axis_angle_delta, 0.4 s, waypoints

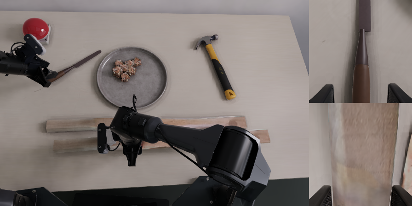R 182 -18 61, 3 -11 -99, 100 -1 3, 49. L 441 259 67, 34 -46 -82, -78 -63 3, 44. Camera -8 1 854, 37 -11 -92, -6 -99 9

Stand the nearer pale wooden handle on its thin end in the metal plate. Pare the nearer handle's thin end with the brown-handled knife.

right position: -0.9 -0.4 -1.5; rotation: -0.27 0.93 -0.26 3.1; gripper: 0.7
left position: 0.0 -0.1 0.1; rotation: -0.40 -0.31 -0.86 0.3; gripper: 4.5
